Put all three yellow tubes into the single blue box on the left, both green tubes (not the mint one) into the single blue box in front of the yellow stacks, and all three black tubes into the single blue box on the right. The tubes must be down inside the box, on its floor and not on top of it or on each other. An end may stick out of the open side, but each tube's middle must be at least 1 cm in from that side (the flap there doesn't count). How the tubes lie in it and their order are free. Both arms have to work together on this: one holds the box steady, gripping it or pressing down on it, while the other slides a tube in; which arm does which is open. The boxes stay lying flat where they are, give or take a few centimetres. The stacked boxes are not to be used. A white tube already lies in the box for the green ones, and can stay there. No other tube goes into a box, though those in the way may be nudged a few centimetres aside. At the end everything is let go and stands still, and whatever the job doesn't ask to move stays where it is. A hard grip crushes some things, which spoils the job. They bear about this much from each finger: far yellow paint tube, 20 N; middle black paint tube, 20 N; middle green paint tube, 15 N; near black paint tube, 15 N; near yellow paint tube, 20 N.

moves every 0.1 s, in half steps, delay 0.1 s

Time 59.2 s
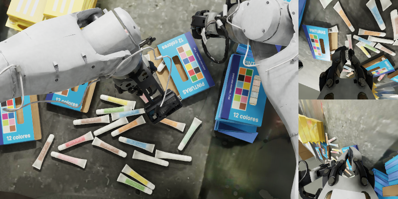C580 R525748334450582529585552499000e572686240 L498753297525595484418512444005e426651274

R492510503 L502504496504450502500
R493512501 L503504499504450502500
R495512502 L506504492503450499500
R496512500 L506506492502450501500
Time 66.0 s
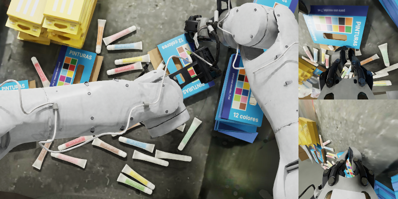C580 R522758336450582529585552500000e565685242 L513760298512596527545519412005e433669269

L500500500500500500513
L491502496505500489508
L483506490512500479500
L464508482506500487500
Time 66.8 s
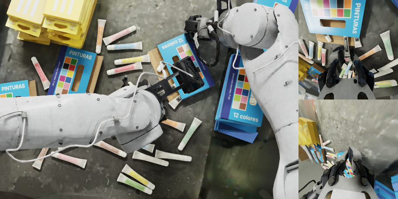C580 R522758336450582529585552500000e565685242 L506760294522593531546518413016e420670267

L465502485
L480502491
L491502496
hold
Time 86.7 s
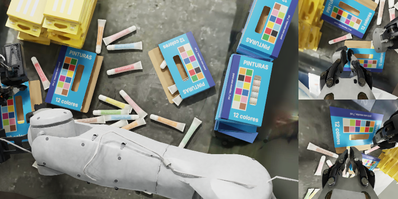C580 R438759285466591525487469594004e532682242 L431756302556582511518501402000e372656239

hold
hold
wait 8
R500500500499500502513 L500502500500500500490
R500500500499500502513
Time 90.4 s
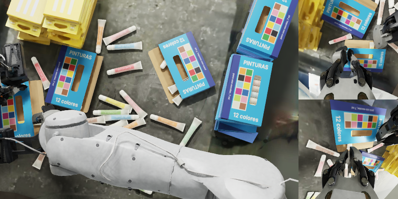C580 R441760284461589525490469595004e538685242 L432756302557582511518501402000e372656239

R525478518
R509492509
hold
hold
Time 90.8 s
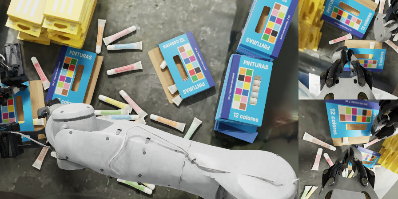C580 R445757287461589525490469594004e542684244 L432756302557582511518501402000e372656239

hold
R510488498498494499517
R521474496498488499517
R532476497500472500511
R536486492500456500500
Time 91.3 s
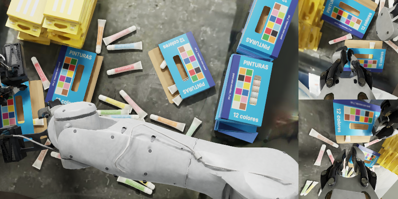C580 R446754284460589520482470594019e545682245 L432756302557582511518501402000e372656239

R538492488498450499500
R540494489499450497500
R539494491501450498500
R540496489499450497500
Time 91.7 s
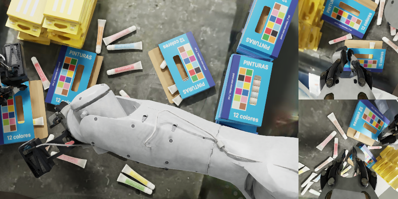C580 R452752280455589502448472581020e552676249 L432756302557582511518501402000e372656239

R540498489500450496500
R539498491500450496500e496438524
R539498491500450496500e487428525
R540498494502448495500
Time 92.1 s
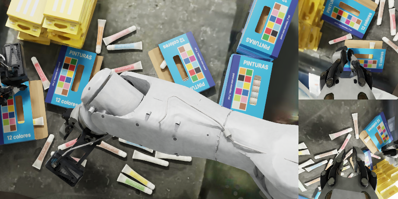C580 R459752274458589483421474556020e553667252 L432756302557582511518501402000e372656239

R539498491502448495500
R538498488502448495500
R536498488502448496500e457444507
R536500488502448495500e455454502
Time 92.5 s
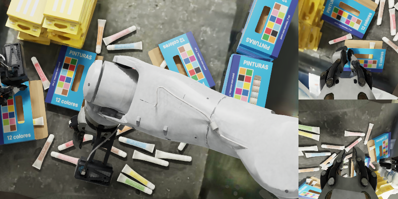C580 R466751270469590468406475522020e548656255 L432756302557582511518501402000e372656239

R542502490503446493500
R536500488502448495500
R534500487502448495500
R533498484502446495500 Le501492507
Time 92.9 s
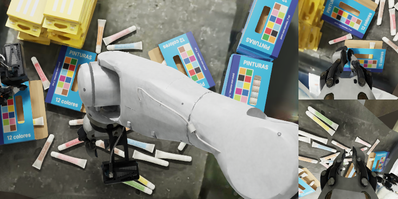C580 R474751265485591460404477484020e540650255 L432756302557582511518501402000e372656239

R533500484502448495500e488500497 Le501490507
R533500484502448496500e496504498
R528500477500450500500
R531502479502448496500
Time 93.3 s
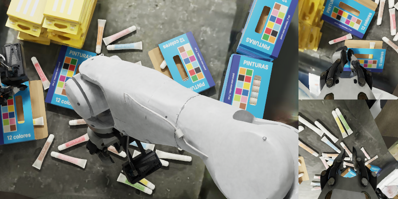C580 R481751262504591459417480448020e536649255 L432756302557582511518502402000e372655240

R529502480502452496500
R524504485502460496500e500498500
R522504490502470496500e506506501
R510506487500478500500
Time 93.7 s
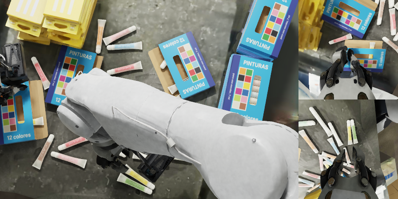C580 R487752258519592465438483424020e534647254 L432756302557582511518502402000e372655240

R508504492500488500500
R503502497
hold
hold
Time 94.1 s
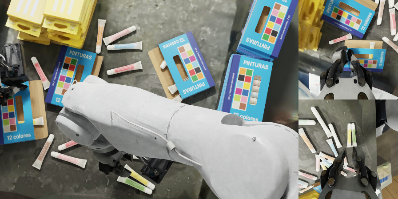C580 R488752257521592466443483419020e534648254 L432756302557582511518502402000e372655240

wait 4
R504512495
R509524491
R510530487
R508532486
R504526491e513534499
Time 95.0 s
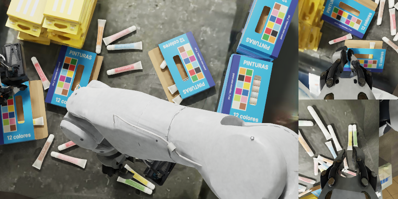C580 R489757255521592466444483419020e535650254 L432756302557582511518502402000e372655240

R501522494e513534499
R494514493
R495510496
R498504499
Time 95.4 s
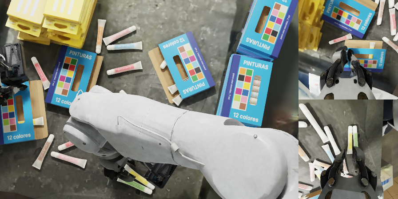C580 R490761254521592466444483419020e536655254 L432756302557582511518502402000e372655240

hold
hold
hold
R500500500500502500486
R500502500500502500486
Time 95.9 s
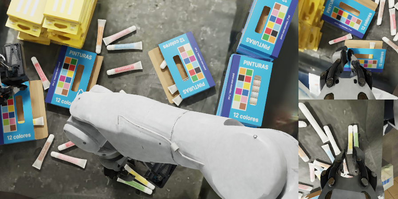C580 R490761254521592466443483419020e536655254 L432756302557582511518502402000e372655240

R501500498500500500492
hold
R499478502
R498458504500502500500e521482507
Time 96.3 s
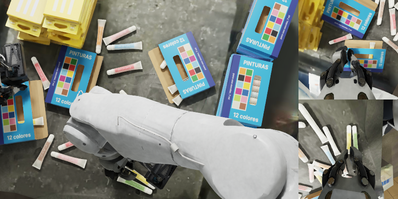C580 R490761254521592466443483419005e536655254 L432756302557582511518502402000e372655240

R488462512499522502500e530492507
R478480519499540506500
R477490523501548507500
R475492522501552507500
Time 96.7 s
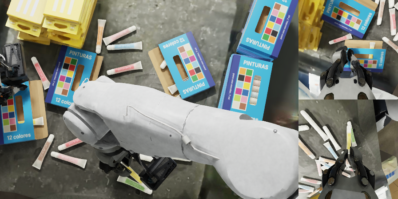C580 R487755256515592463433482428005e540654255 L432756302557582511518502402000e372655240

R473492521499552506500
R473494521500552504500
R472496523502552505500
R473496521502552505500
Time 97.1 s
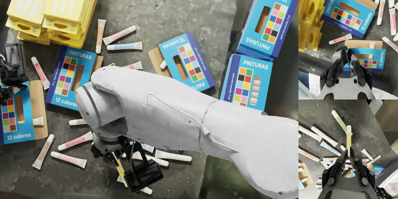C580 R480754261495593463409480463005e547657255 L432756302557582511518502402000e372655240

R473496516502552505500
R471496516502550505500
R471496516502550505500
R470496517502550505500
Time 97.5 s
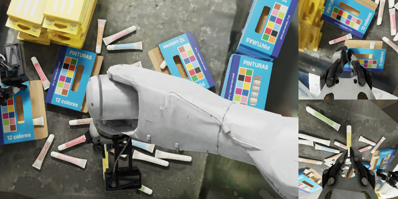C580 R475753267480594471402479499005e554662254 L432756302557582511518502402000e372655240

R469496515501550507500
R470496513502552505500e512488503
R478498521506552501500e508494501
R481498524507552499500
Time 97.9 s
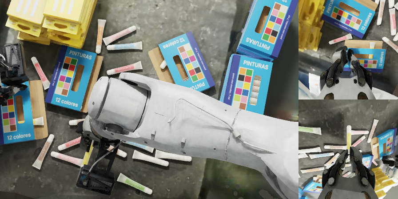C580 R468752271468593483410475535004e558667253 L432756302557582511518502402000e372655240

R478498521504550500500
R470498513503550503500
R468500514503552503500e486510496
R470500513502550501500e477498503
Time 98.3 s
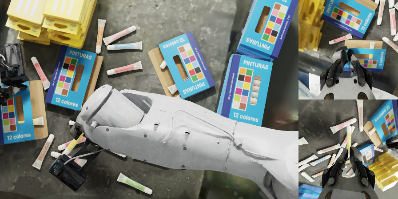C580 R463752277464593501430473566004e558673250 L432756302557582511518502402000e372655240

R477500518506548496500
R470500517505548498500
R472504509503542499500
R474504508502538501500
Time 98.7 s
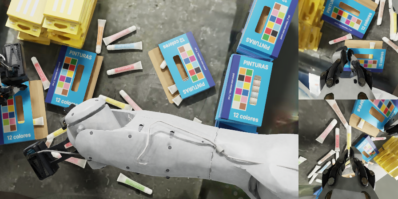C580 R459753281469594516454470584004e553675250 L432756302557582511518502402000e372655240

R482506507500528500500
R485508504500520500500
R490506502500510500500
R496502498
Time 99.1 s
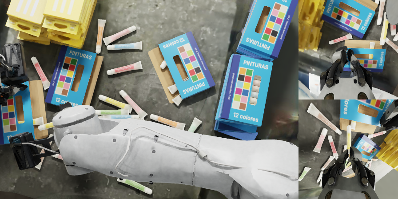C580 R455754284473593524474469592004e547678248 L432756302557582511518502402000e372655240

hold
hold
R499508497
R500518496
R496520494
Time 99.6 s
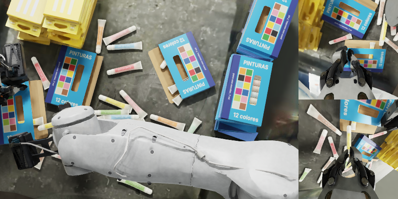C580 R455755284473593524474469592004e546679247 L432756302557582511518502402000e372655240

R492516494
R485510495
R482506496
R473502492
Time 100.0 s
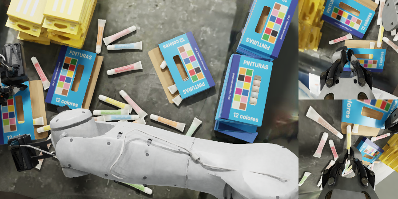C580 R453757283473594524474470592004e544680247 L432756302557582511518502402000e372655240

R466502492
R463506490499498508500
R465510491497500516500
R469512491496500514500e494524484
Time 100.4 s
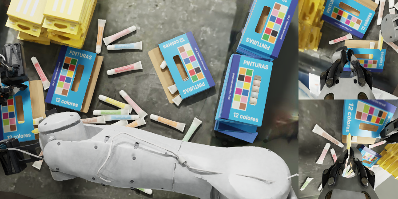C580 R447758281471593523474469592004e539680245 L432756302557582511518502402000e372655240

R469510491496500509500e486522483
R473506492497502507500
R477500492
R490500498
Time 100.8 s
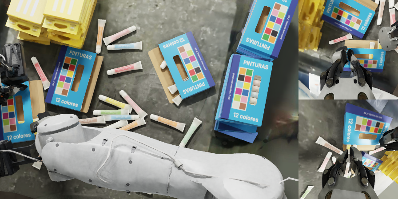C580 R440760280464591521477469592004e537684243 L432756302557582511518502402000e372655240

R496500500
hold
hold
hold
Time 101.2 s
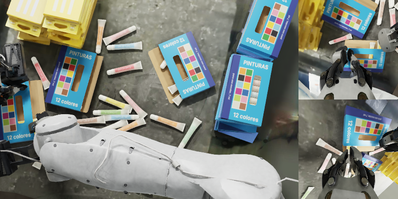C580 R440760280464591521478469593004e536684242 L432756302557582511518502402000e372655240

hold
R498500499500500500513
R500500500500500500513
R512500503502504495509
R523500508504510486500
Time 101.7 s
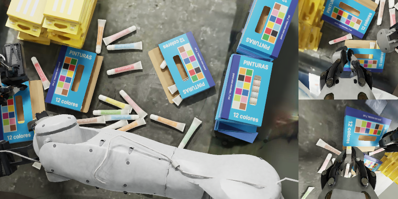C580 R440760280464591522478469593016e536684242 L432756302557582511518502402000e372655240

R525500507503508488500
R520498504
R514500502
R511502505
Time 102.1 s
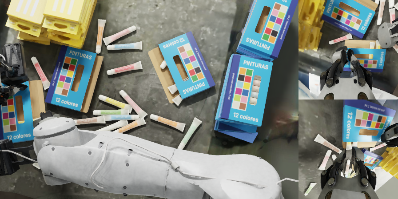C580 R444760280470592524480469593017e536684243 L432756302557582511518502402000e372655240

R505500502
R503500503
R503500503
R504500502
hold
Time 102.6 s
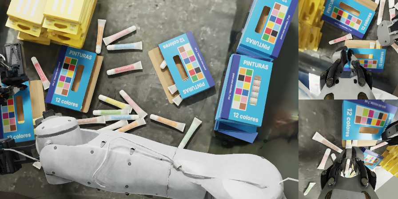C580 R444760281470592525480469593017e537684243 L432756302557582511518502402000e372655240

hold
R505504498500500500490 L500502500
R505508494500500500490
R491508491500500500494
R476504489
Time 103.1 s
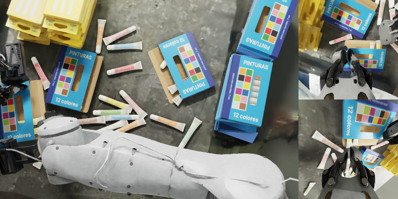C580 R445761281471592525480469593005e537684243 L432756303557582511518502402000e372655240

R476502489
R485500494
R511486509
R528470521
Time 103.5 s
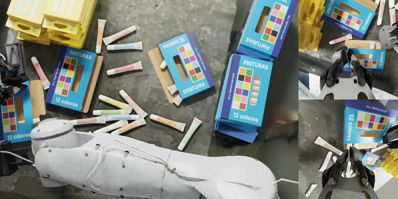C580 R442761280471592524480469593004e535684242 L432756303557582511518502402000e372655240

R523476521
R509492510e508506497
Re499510493
R496500494
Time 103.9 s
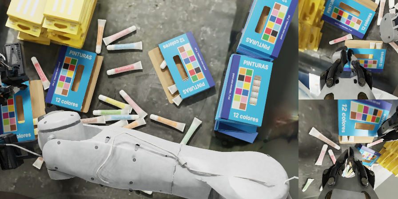C580 R446757283471592525480468593004e539683243 L432756303557582511518502402000e372655240

hold
hold
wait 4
R509486504496504498510
R518470508494510499510
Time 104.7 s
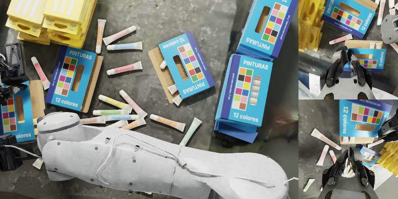C580 R446757282471593524480469593005e539684243 L432756303557582511518502402000e372655240

R539470520488522501506
R560480527485534500500
R577488534482540501500
R578490532481542504500
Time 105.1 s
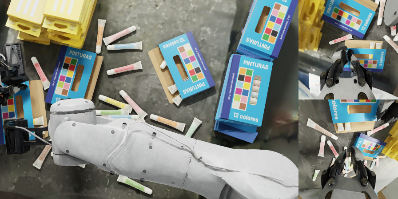C580 R456753286475595520498479598012e544684244 L432756303557582511518502402000e372655240

R578494532481542504500
R575496529480540506500
R564500524484534506500
R557502523487530505500
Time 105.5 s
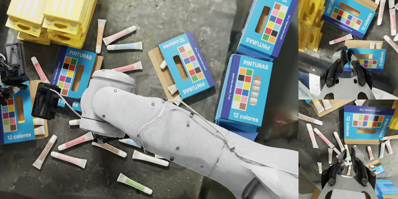C580 R472751292477596514527492596012e554685244 L432756303557582511518502402000e372655240

R540506513489522506500e531490503
R532510512493518506500e526488505
R519506511497510501500
R506502505
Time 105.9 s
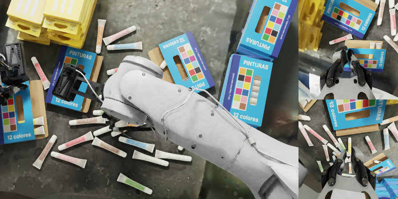C580 R480753295476596511541500591012e559685244 L432756303557582511518502402000e372655240

hold
R497498501
R496496500
R496496500
hold
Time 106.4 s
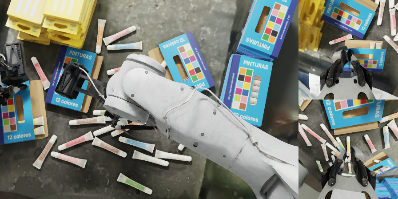C580 R480753295476596511542501591012e560684244 L432756303557582511518502402000e372655240

hold
hold
R490512502500498500500
R481524504500496500500
R483530503
